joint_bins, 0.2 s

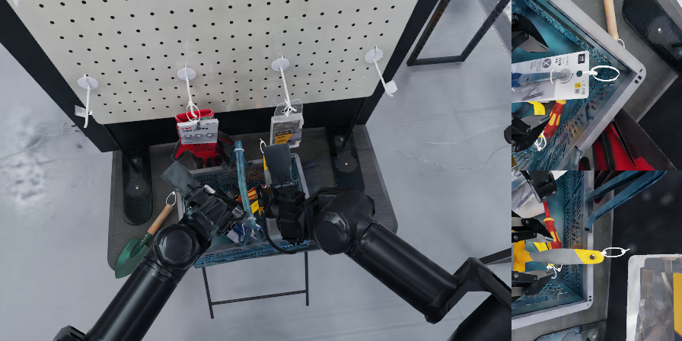R joints -31 -25 50 -85 -75 36 -48, 527 -103 125, 61 6 -79, 7 -100 -2, 41. L joints -28 9 -44 -71 99 10 70, 503 26 95, 34 -4 -94, 60 -76 25, 87. Camera 213 -21 920, 42 -6 -91, -13 -99 0

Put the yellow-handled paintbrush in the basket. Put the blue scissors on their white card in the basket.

133 120 123 106 118 132 114 101 139 141 132 94 145 117 129 212
